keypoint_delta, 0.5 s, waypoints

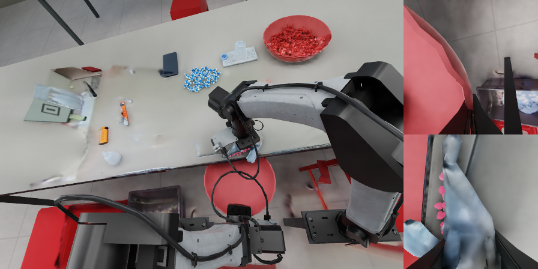R 27 589 244, 3 100 -1, -41 2 91, 41. L -6 657 16, 4 94 33, -13 33 -93, 2. Camera 603, -18 89 43, 98 20 0

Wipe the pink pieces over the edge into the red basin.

R506497438491501505496500497 L500500500501499504499501496
